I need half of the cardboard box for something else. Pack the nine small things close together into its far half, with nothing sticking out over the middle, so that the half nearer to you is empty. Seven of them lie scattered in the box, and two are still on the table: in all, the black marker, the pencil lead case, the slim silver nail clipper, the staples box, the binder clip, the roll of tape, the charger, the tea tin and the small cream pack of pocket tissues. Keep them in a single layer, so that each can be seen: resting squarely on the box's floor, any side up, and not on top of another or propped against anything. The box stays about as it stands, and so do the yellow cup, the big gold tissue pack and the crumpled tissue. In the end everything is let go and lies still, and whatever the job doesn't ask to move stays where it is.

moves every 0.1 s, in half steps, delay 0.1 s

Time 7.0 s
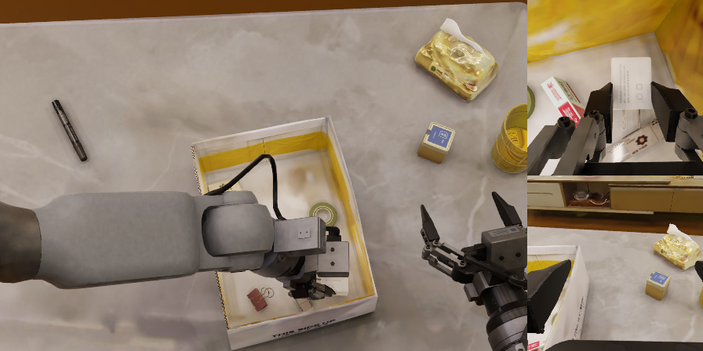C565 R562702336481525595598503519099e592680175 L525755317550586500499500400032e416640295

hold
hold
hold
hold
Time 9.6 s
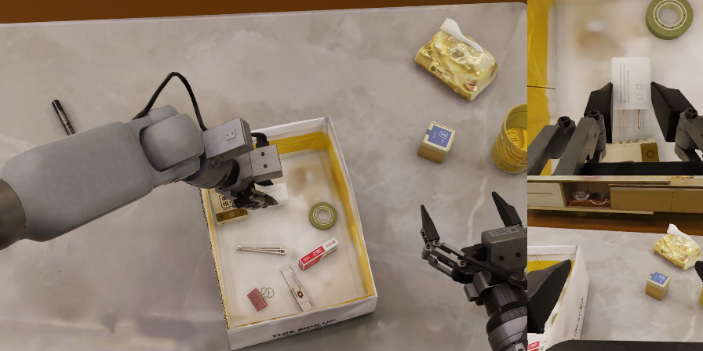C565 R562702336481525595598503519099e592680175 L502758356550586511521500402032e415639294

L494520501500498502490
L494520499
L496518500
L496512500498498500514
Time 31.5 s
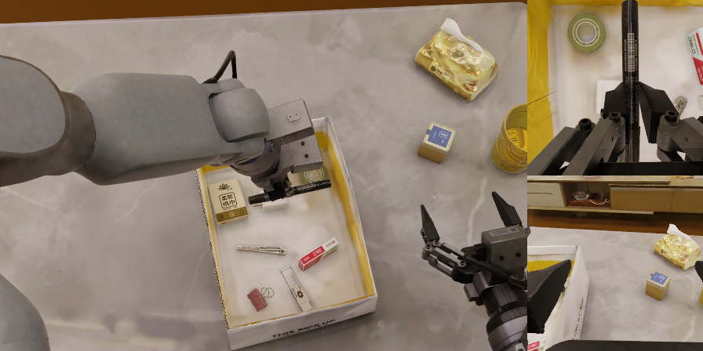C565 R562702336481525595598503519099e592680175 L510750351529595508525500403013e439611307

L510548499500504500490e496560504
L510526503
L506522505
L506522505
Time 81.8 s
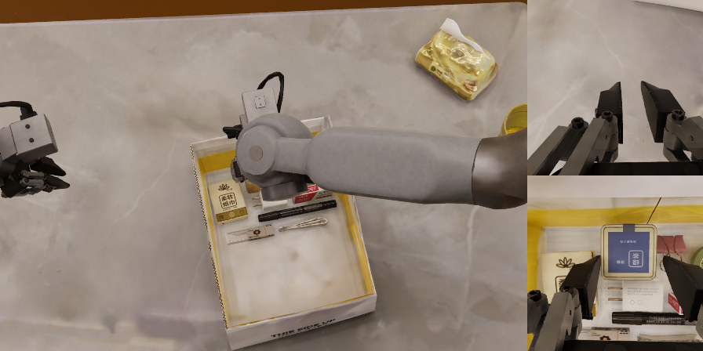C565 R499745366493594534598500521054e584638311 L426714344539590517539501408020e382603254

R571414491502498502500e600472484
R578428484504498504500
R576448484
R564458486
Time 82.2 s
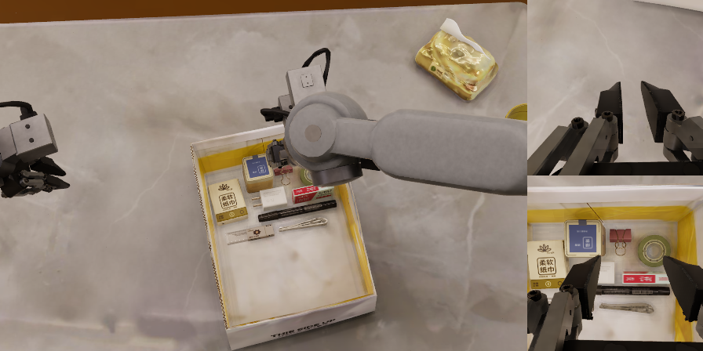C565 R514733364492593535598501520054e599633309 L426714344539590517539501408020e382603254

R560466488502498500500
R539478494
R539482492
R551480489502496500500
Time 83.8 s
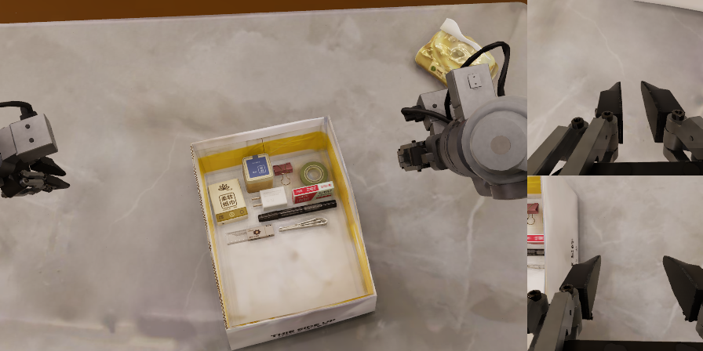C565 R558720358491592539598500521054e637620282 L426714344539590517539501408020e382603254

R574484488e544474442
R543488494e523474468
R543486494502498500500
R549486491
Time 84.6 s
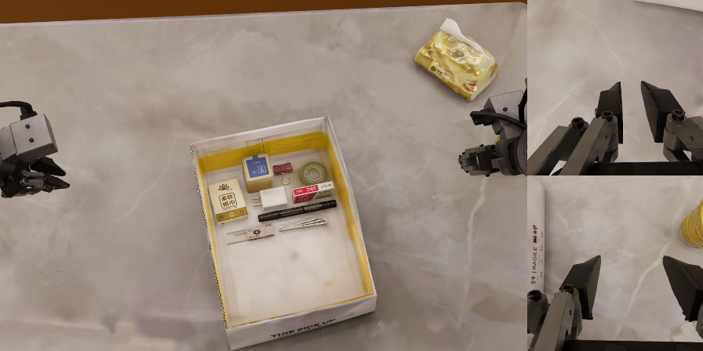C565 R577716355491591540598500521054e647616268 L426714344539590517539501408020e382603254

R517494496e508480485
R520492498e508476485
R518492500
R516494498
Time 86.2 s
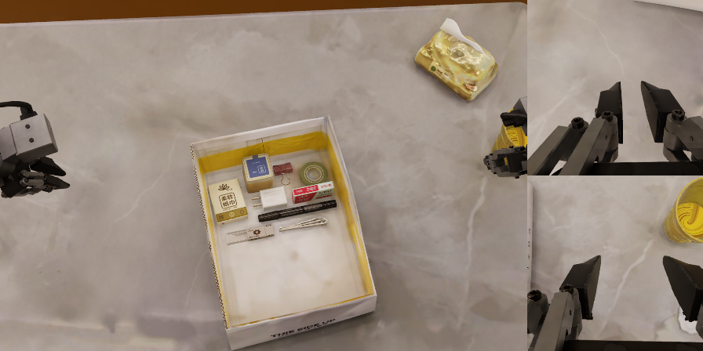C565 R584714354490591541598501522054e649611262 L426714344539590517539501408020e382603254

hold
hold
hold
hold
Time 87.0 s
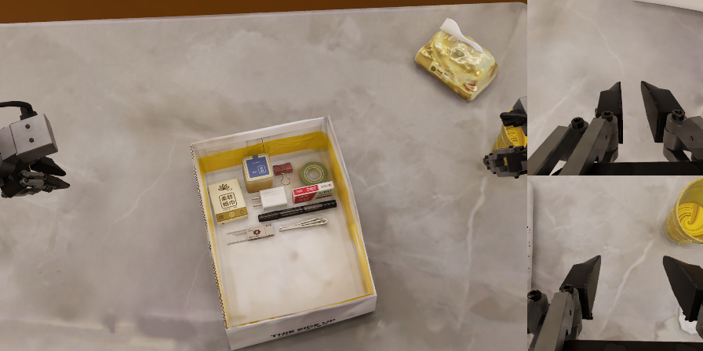C565 R584714354490591541598501522054e649611262 L426714344539590517539501408020e382603254

done
